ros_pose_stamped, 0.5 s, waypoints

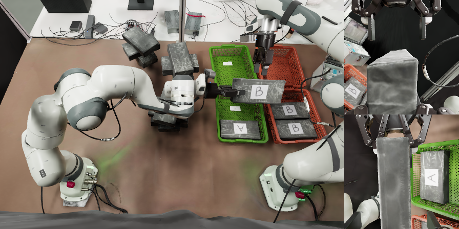R 396 -350 386, -70 -1 -72, 72 -1 -70, 88. L 340 -278 327, 2 -100 1, -72 -1 69, 50. Camera -171 12 1095, 44 3 -90, 4 -100 -1
right_pose: {position: {x: 0.3961, y: -0.3499, z: 0.3856}, orientation: {x: -0.656, y: -0.655, z: 0.269, w: 0.262}}
right_gripper: {position: 0.0884}
left_pose: {position: {x: 0.3401, y: -0.2782, z: 0.3266}, orientation: {x: 0.650, y: -0.270, z: 0.285, w: 0.651}}
left_gripper: {position: 0.0496}

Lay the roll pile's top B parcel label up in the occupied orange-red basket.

right_pose: {position: {x: 0.3605, y: -0.3502, z: 0.3513}, orientation: {x: -0.658, y: -0.654, z: 0.265, w: 0.264}}
left_pose: {position: {x: 0.3361, y: -0.2795, z: 0.3256}, orientation: {x: 0.650, y: -0.272, z: 0.283, w: 0.651}}
left_gripper: {position: 0.0104}
